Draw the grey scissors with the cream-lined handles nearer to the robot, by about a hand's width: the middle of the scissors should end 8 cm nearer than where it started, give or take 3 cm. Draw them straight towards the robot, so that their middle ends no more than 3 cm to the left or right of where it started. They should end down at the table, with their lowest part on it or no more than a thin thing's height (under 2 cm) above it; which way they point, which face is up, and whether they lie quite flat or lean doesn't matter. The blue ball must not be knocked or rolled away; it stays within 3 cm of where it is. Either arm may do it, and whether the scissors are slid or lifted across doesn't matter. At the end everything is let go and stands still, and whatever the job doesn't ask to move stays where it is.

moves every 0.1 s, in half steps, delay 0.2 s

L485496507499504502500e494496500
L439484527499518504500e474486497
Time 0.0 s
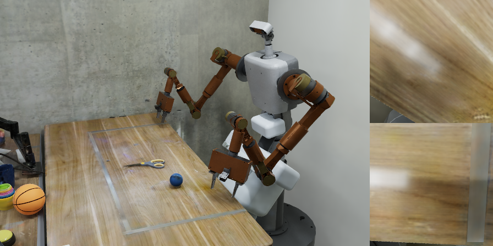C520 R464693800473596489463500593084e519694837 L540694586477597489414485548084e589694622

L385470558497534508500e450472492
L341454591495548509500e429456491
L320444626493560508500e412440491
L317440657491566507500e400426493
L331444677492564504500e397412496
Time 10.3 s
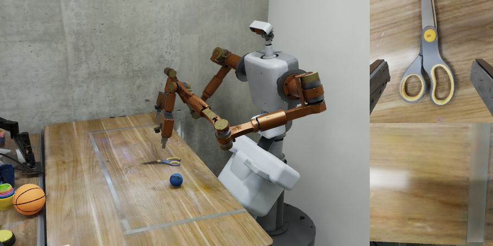C520 R464693800473596489463500593084e519694837 L475682675483598497488501599053e541639618

done
